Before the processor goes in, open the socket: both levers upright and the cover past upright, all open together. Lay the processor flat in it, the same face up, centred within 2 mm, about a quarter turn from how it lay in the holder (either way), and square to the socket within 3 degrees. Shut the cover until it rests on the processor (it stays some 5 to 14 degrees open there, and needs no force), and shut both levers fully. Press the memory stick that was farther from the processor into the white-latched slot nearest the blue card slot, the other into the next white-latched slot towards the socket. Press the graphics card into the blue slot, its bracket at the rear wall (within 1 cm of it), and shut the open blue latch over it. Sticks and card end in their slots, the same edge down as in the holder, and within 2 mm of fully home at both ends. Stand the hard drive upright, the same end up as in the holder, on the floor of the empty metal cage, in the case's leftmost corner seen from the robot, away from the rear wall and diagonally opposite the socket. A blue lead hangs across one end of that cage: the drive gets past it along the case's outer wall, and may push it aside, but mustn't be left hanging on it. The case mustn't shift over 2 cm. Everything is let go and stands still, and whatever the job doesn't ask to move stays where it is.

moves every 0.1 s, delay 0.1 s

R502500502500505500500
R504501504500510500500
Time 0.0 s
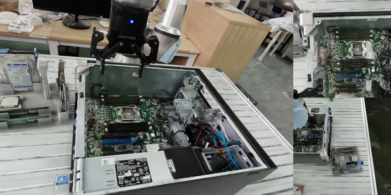C540 R498566345502600503598497517087

R512510510499525499500
R518519515498538499500
R524529519497551499500
R528538522497560498500
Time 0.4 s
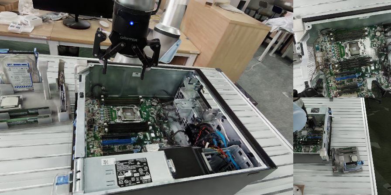C540 R499568347503600503600497505087

R531543524497565498500
R532546525497567498500
R531549525497567498500
R531551525497566498500
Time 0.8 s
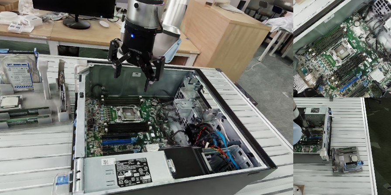C540 R507578353504600498587495450087

R529556524497563498500
R527559523498559498500
R522565519498548498500
R518569516498539499500
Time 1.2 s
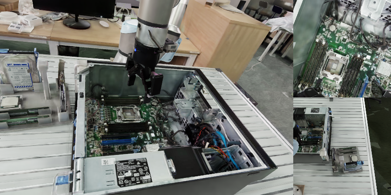C540 R514591358503600494550493413087

R510567516499526499500
R505563518499516500500
R501551517500508500500
R499540515500504500500
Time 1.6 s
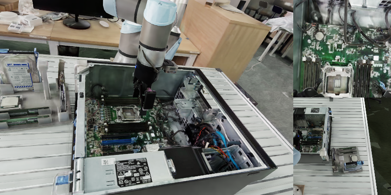C540 R517607362502600492526491404087

R499526510
R499516506
R499508503
R499504501
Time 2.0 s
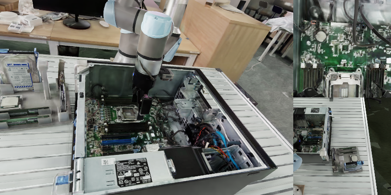C540 R517615365502600492524491403087

hold
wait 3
R500505500
R500510501
R500511501
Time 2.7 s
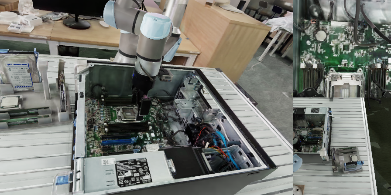C540 R516616365502600492523491403087

R500509501
R500507500
R500505500
R501503499
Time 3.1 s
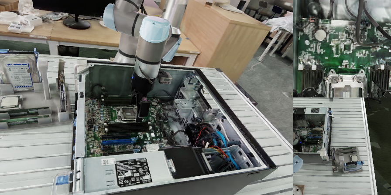C540 R516618365502600492523491403087

R501502498
R501501497
R501500496
R501499496
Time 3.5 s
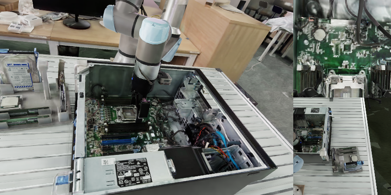C540 R517619365502600492523492403087

R501499497
R501497498
R501494498
R500491498
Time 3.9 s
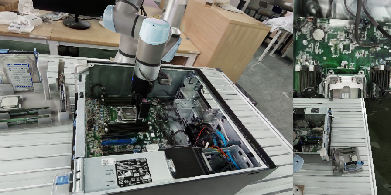C540 R517619365502600492523492403087

R500487497
R498483497
R496480497
R498484499
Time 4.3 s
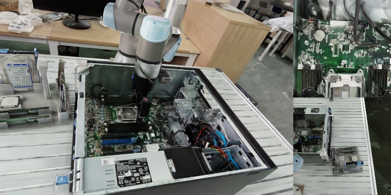C540 R517617365502600492523492403087

R499489502
R509497504
R518504506
R518506502
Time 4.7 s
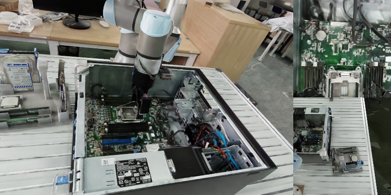C540 R517614365502600492523491403087

R516506496
R508503494
R501500494
R495492494
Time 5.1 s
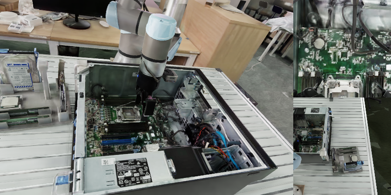C540 R520615365502600492523492403087

R492485495
R487479495
R484474495
R479473494
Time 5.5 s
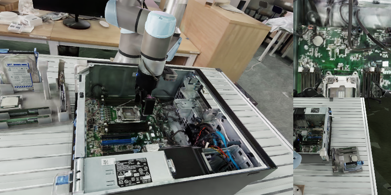C540 R519613364502600492523492403087

R475474493
R472477493
R470479492
R467484491
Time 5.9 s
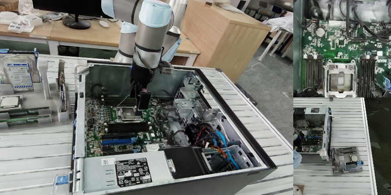C540 R513607362502600492523492403087

R465488491
R465492491
R466496491
R475498493
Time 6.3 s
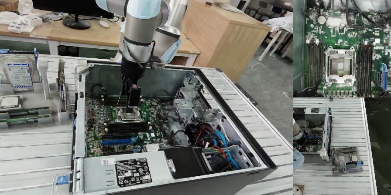C540 R505604360502600492523491403087

R483499495
R490499497
R495499498
R497499499
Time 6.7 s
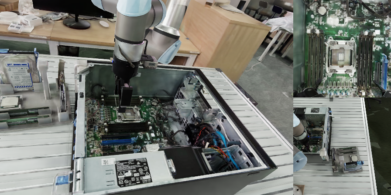C540 R500604359502600492523492403087

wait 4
R503500492
R507501485
R508507466497500499500
R509512449494500499500
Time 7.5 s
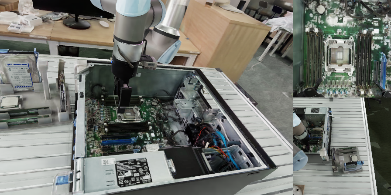C540 R500604357502600492523491403087

R507523445493500498500
R506533447493500498500
R504535461495500499500
R503535475
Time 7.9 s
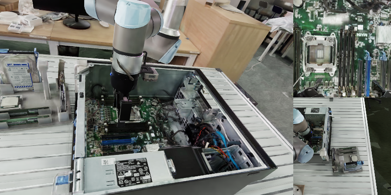C540 R502608345503599487523486404087

R502526486
R502517493
R502510498
R502506500
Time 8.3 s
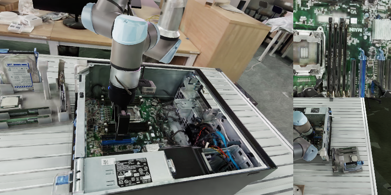C540 R502615340504599485523484404087

R501503501
R501502501
hold
hold
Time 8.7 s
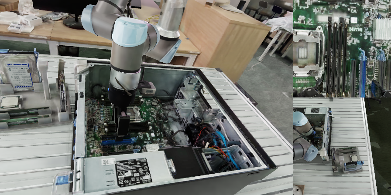C540 R502616340503599484523484404087

hold
R501504501
R501507500
R501507500
R501507500
R500505500
R500504500
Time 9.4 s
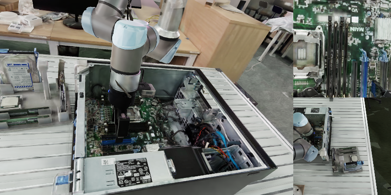C540 R502617340504599485523484404087

R500503499
R501502498
R501501496
R501500495
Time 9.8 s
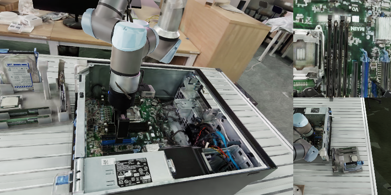C540 R502618340504599485523484404087

R501499495
R500499497
R500496497
R500493497
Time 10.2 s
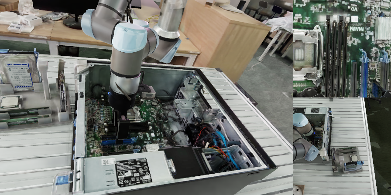C540 R502619340504599485523485404087

R501489497
R501484497
R502481498
R503478498
